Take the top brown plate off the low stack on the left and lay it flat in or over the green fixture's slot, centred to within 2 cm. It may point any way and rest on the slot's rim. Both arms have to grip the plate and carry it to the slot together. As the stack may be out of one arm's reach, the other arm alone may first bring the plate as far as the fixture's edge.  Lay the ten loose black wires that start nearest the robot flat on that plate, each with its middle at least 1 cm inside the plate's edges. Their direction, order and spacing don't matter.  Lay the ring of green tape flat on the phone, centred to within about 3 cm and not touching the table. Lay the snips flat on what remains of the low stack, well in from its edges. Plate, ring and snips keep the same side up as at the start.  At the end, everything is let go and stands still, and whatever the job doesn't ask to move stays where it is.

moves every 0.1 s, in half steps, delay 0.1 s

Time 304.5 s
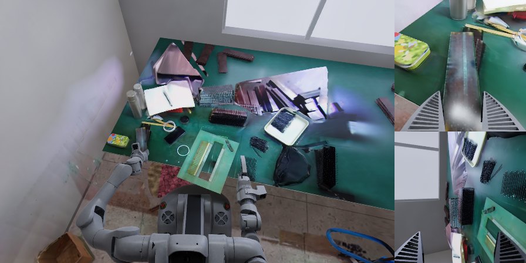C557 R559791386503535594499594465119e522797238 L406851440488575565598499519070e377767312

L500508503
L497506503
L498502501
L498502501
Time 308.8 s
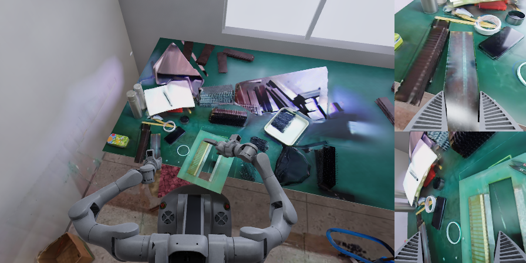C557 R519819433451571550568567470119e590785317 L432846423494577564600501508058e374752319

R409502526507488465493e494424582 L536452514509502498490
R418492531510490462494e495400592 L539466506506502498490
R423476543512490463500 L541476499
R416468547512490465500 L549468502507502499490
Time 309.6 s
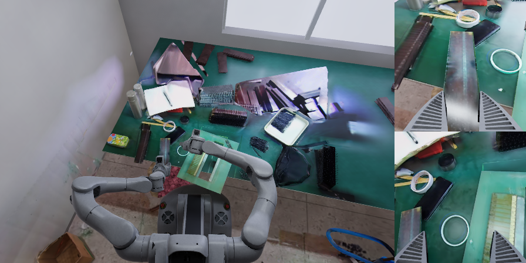C557 R484830439486587548597523488104e567755350 L448845414497576565600501504058e386730339

R400502526508486467500e327452518 L591478482506510498490
R422522520505490475500e354480497 L575490477503508497490
R440532523504492483500 L559494480503508500490e585468537
R469538516502496490500 L531498487e564472524
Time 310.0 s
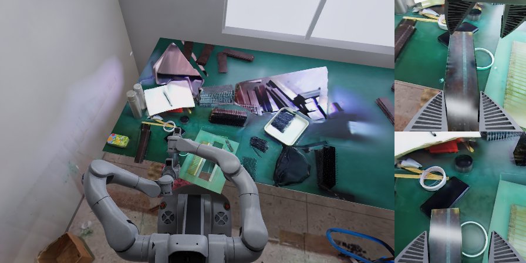C557 R468835446501586551600501495100e538748353 L463844409501575567600501498058e404720351

R484540506 L517494498
R494526502 L506498500
R499512498 Le510492502
R500504497e504494502 L499502496e510492502
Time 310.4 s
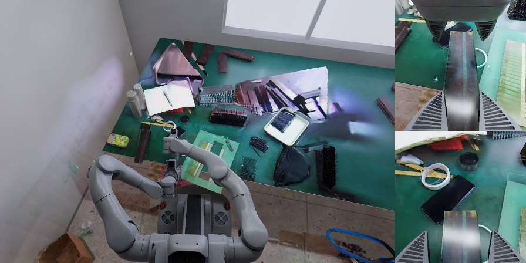C557 R466839447502586552600500496100e529751350 L465843409502574567600501496058e410717353

R502504499e505494503
R497496503
R500496503
hold
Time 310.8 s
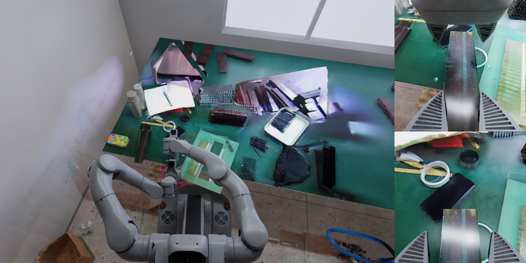C557 R466840446502586551600499497100e529750350 L465843409502574567600501497058e411716354

hold
hold
hold
hold
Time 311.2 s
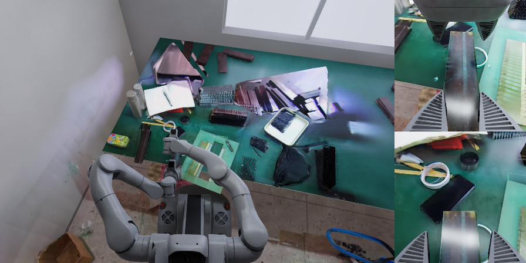C557 R466840446502586552600499496100e529750351 L465843409502574567600501497058e412716354

hold
hold
R500514500500500500488
R500524500500500500488
R502530499
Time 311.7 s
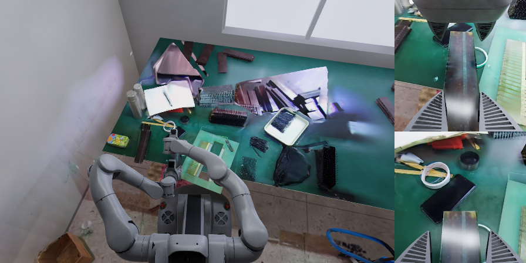C557 R466841447502586552600500496087e529751350 L465843408502574567600501497058e412716354

R503530497
R502520496499500498460
R500510497500500500460
R499506496500498500460
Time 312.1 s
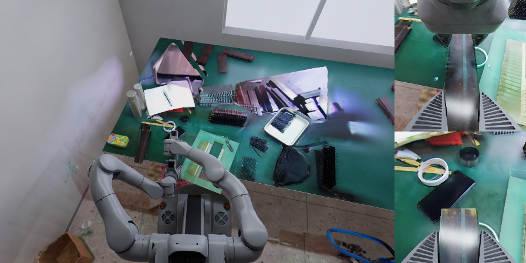C557 R466845447502586552600500496062e528753349 L465843408502574567600500497058e412716354

R502506496499498498460
R502504499499500498460
R503504497499500498460
R503504497
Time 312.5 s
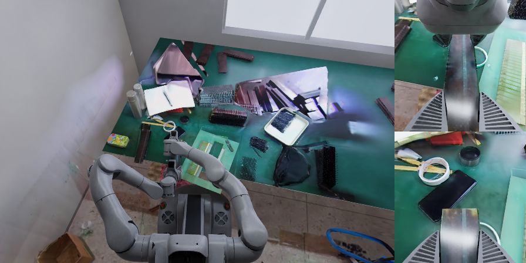C557 R466845447502586552600500496062e527753349 L465843408502574567600500497058e412716354

R503504497
R502504499
R502504499
L501500502500500500460
R490498498 L511500501499502498475
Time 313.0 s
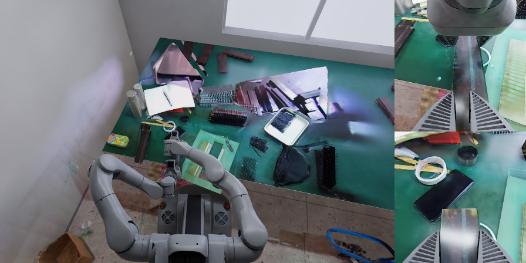C557 R468845447503586551600498496062e527754349 L464843409501574567600501498017e412716354

R493498498 L506502498499500498491
R494498500
R496498501
hold
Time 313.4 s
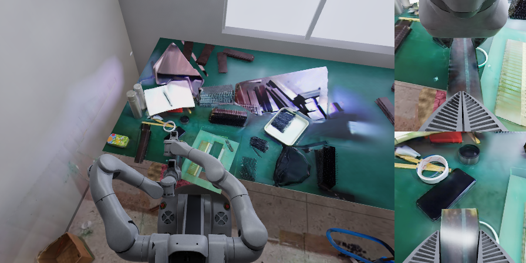C557 R467846446503586551600499497062e527754349 L465843409502574567600501497000e412716354

hold
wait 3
L500500500500500500540
L500500500500500500540
L500500500500500500540
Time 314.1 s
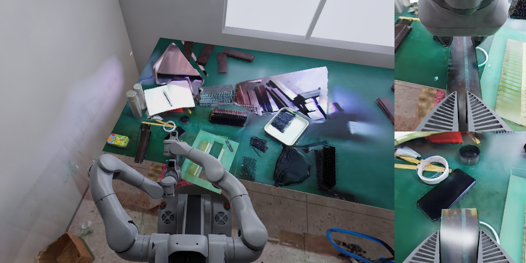C557 R466845446502586551600499497062e527754349 L465843409502574567600500497024e412716354

L500500500500500500540
L500500500500500500530
L500500500500500500513
hold
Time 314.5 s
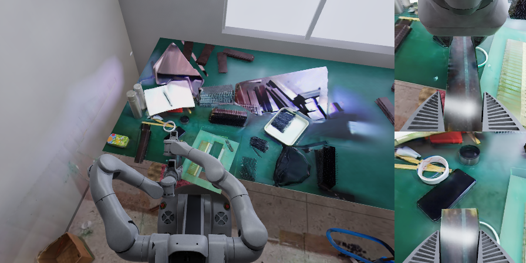C557 R466845446502586551600499497062e527754349 L465843409502574567600500497073e412716354

hold
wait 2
L500506500
L500512500
L500508503500502500460e521494506
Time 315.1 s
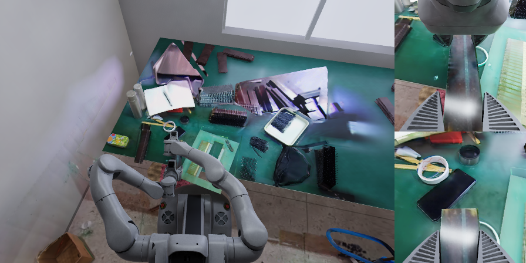C557 R466845446502586551600499497062e527754349 L465844408501575567600500498074e412717354

L503502503500502500460e520490504
R503500500 L497496505501500502460
R503500500 L495496504501500502460
L497496505501500502460
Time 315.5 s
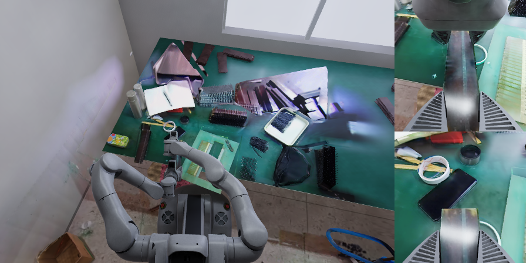C557 R466845446502586551600500496062e528753349 L466845408502575566600500497059e414716354

L497498505
L497498503
R523500499500502500490 L513498502501502502490
R544502499500506500490 L530500503501506502490
R569502500500510500490 L549502505500510500490
R584502499499512498490 L559504504500512500490e563484511
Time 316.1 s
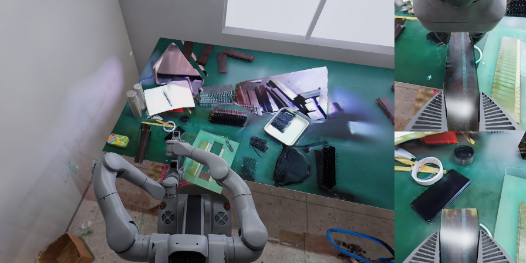C557 R472846447503586552600500493061e534752351 L470845408504575566600500493059e417716355

R597502498499514498490e578466520 L569504503500514500490e576482511
R603500500500516500490e578462517 L578498507503516500490
R606496503500516500490 L580498510503516500490
R608502496500516500490 L579504505501516502490e561494503
